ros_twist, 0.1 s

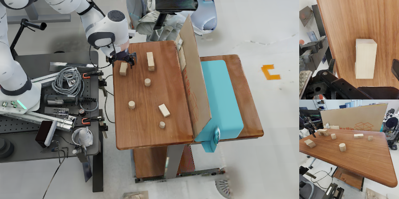R 462 142 35, 0 0 -100, 99 -16 0, 88. Camera 550 -757 1226, 3 51 -86, 100 -5 0

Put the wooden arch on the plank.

twist: {linear: {x: 0.000, y: 0.000, z: 0.000}, angular: {x: 0.00, y: 0.00, z: 0.00}}
gripper: {position: 0.088}
